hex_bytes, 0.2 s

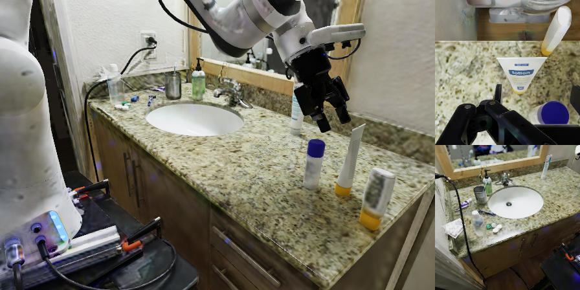R 256 220 561, 39 81 -45, -77 2 -64, 77. Camera 373, 1 43 90, 100 -2 0

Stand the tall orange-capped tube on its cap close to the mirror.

8127E68227FD81F7BA1E6
